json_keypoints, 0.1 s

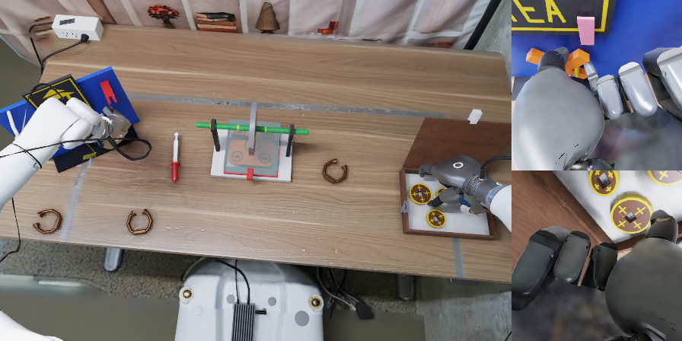R 492 -458 60, 1 -9 -100, -99 -14 0, 69, tips -71 -124 232, -68 -207 232, -28 -136 138, -7 -141 132, 7 -153 121. L 617 458 107, 64 70 -31, 35 -62 -70, 25, tips -64 149 220, -63 184 220, -32 148 126, -15 158 120, 5 161 111. Camera 110 -17 1036, 39 2 -92, 5 -100 0
{"right": {"points": [491.0, -447.9, 179.3, 536.5, -452.3, 59.8, 448.5, -464.7, 59.8], "thumb": [-70.8, -124.1, 232.5], "index": [-68.2, -207.4, 231.9], "middle": [-28.2, -136.3, 137.8], "ring": [-6.8, -140.8, 132.4], "little": [6.8, -152.6, 120.7]}, "left": {"points": [540.1, 373.7, 144.5, 624.6, 444.1, 91.4, 608.8, 472.3, 122.9], "thumb": [-64.0, 149.3, 219.9], "index": [-63.4, 184.1, 219.7], "middle": [-31.8, 148.4, 125.7], "ring": [-15.4, 157.5, 120.1], "little": [4.8, 161.5, 111.0]}}

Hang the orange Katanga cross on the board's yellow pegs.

{"right": {"points": [491.1, -448.2, 179.3, 537.5, -452.2, 59.7, 447.5, -465.0, 59.8], "index": [-68.1, -207.0, 231.9]}, "left": {"points": [534.2, 370.2, 144.5, 619.3, 439.7, 90.4, 602.3, 469.9, 124.2], "thumb": [-63.6, 149.9, 219.8], "index": [-63.1, 183.5, 219.6]}}
